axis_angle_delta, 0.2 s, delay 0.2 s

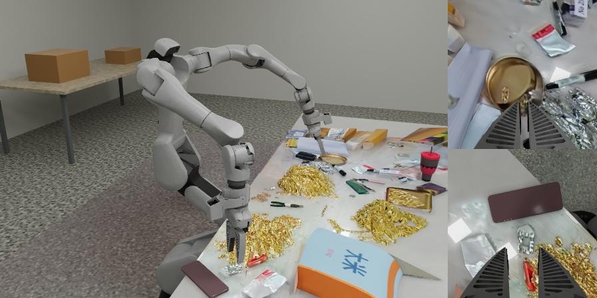R 211 -539 73, 0 0 -100, -68 73 0, 60. L 361 526 63, 33 17 -93, 27 -96 -8, 14. Base. Camera 555 -1638 849, -31 89 -34, 94 33 0

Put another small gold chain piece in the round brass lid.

right position: 0.0 0.0 0.0; rotation: -0.52 0.83 -0.19 0.1
left position: 1.8 0.7 -1.5; rotation: 0.65 -0.75 -0.15 1.5; gripper: 1.2
base: 0.0 0.0 0.0
